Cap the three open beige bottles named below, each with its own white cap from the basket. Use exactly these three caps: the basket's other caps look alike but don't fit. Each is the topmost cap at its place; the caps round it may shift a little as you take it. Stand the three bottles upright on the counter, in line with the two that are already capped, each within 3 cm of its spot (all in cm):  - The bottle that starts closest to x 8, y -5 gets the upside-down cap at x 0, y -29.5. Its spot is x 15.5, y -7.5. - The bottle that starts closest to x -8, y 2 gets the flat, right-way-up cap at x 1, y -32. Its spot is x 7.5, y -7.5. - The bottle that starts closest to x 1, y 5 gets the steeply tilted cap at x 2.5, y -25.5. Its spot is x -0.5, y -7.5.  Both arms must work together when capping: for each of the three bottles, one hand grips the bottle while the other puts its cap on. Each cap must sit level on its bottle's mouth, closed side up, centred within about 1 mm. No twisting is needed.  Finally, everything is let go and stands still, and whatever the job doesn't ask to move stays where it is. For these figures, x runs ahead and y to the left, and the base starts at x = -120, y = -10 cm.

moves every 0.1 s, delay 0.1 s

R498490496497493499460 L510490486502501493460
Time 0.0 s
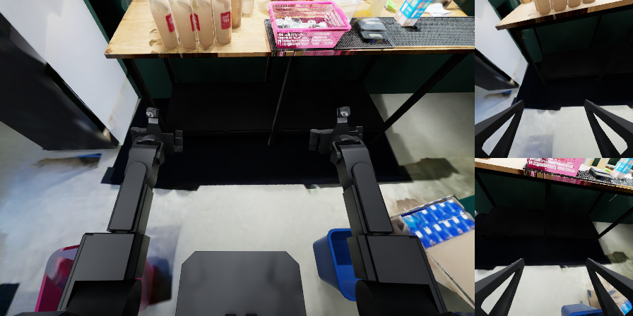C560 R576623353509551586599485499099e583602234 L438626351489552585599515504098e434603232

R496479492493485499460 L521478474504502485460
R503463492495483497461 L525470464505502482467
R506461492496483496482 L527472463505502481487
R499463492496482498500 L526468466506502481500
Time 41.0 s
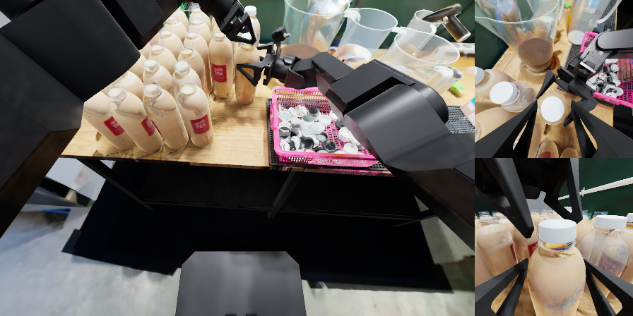C560 R509587390409500542542502591086e575556306 L515571389569571517527497404055e451525316

R504500500 L493506503499498502500
R504501500 L496503502
R504501500 L498502501
R509500497 L496491500
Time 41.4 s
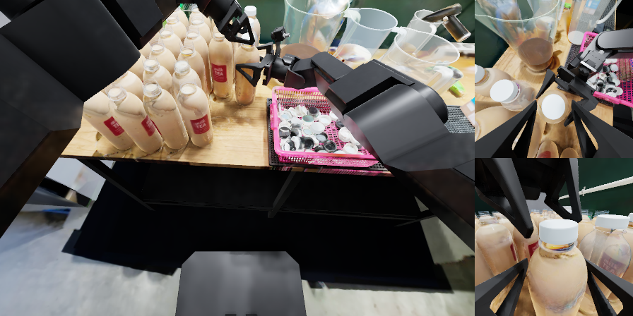C560 R508588390409500542542502591087e575557306 L513572389569571517528497404056e450525316

R515500494 L495479498
R527498490 L496469489504496497536
R535506487 L490469483507490496536
R536505484499502499500 L492480465509490494522
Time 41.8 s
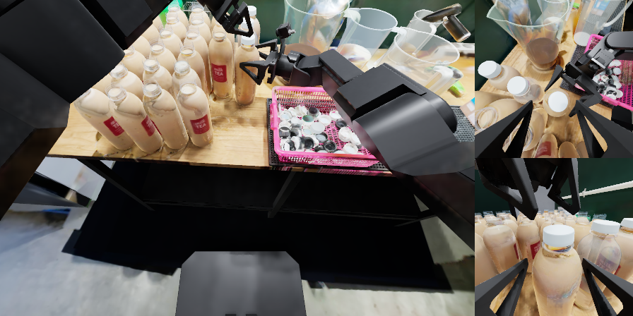C560 R513586388409501541541500591087e581560302 L510565391565572524536498407078e442527314

R532501484499501498500 L499489455509487493505
R530497481498501495466 L503488449511485493500e445548467
R530499481495503491466 L501485447512484493500e454547466
R528498479496503491480 L499485446513483492500
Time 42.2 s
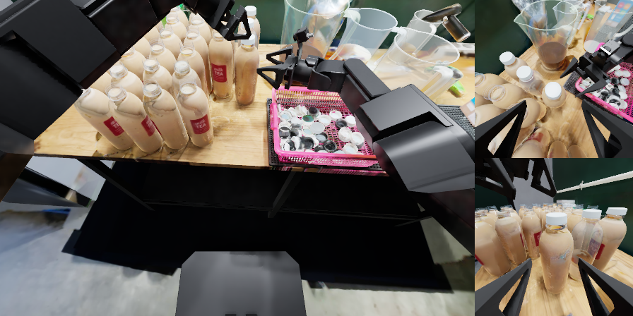C560 R524587382410511543543503590064e592567294 L506563383561566544555504417090e423539306

R524500480495502490500 L500486446512484492500
R521499481495502490500 L502487447511486493500
R521497482495503490500 L505488451510488494500
R522500480495503489500 L502490458509488494500
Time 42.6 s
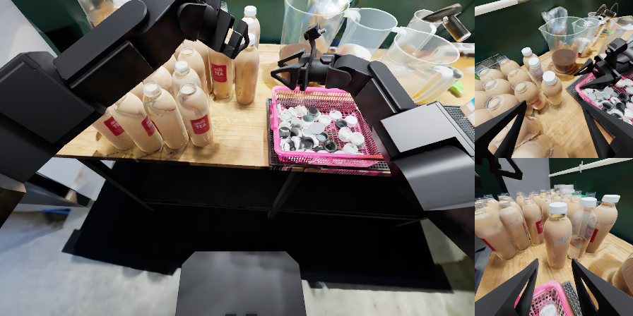C560 R532586375415528544547504588053e600573285 L502559369549553570578510438090e414553296

R522502479495502489500 L501495459508488494500
R522501480494502489500 L499500459507487495500
R522501481494502489500 L502503458506488495500
R521501480494502489500 L504504458507488494500e518532490
